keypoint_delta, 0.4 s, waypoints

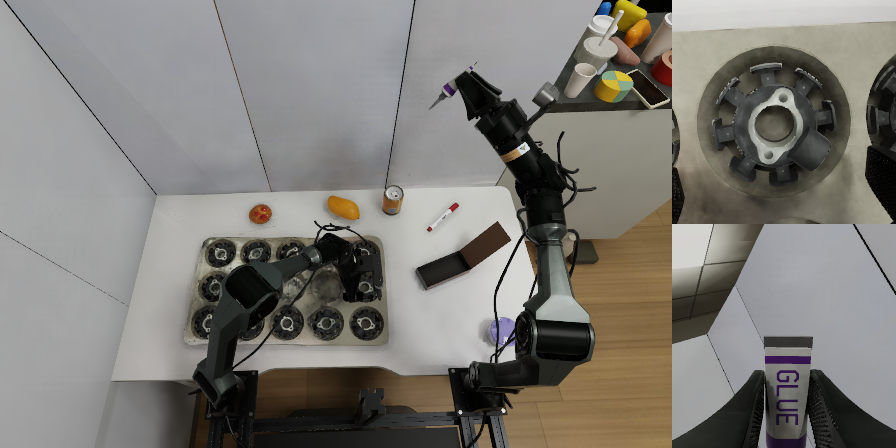R 208 427 521, -62 -50 61, 41 45 79, 24. L 37 1018 392, 26 97 0, 0 0 -100, 99. Camera 1082, -2 87 50, 100 3 0

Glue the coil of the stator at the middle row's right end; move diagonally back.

R500500500506506511495494490 L506497499504500495505499504
